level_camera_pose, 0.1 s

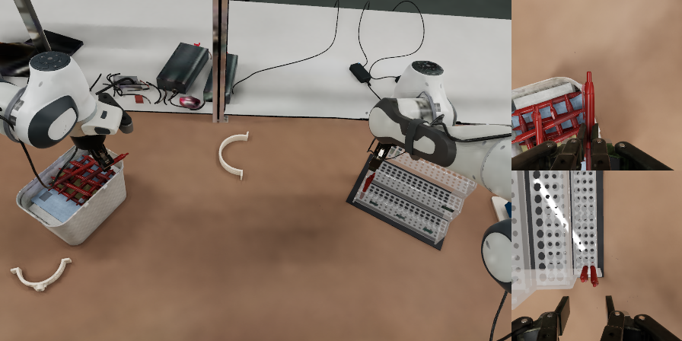R 431 895 672, 0 100 -4, -49 -3 -87, 44. L -317 863 592, 6 100 2, 67 -2 -74, 9. Camera 1097, 7 82 57, 100 -9 0
R608724418500600496451497413044 L421716398506600502567498426009

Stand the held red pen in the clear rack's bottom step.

R600717413495600496454494411044 L429714395516599500560490420000
